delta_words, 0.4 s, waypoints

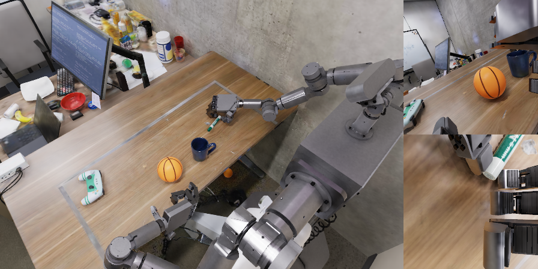R 92 1089 957, -9 99 6, 81 11 -58, 10, tips -59 -77 127, -62 -100 125, -32 -96 100, -5 -90 64. L -129 945 412, -64 36 68, 73 0 69, 127, tips -61 48 146, -94 191 126, -72 216 120, -11 105 32. Camera 1095, 0 79 61, 100 0 0

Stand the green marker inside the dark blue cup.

R up 14 near 3 tipnear 1 close 3t500501501r500500499 L left 1 up 2 away 1 tipaway 0 open 1t500499500i500501500r500500500
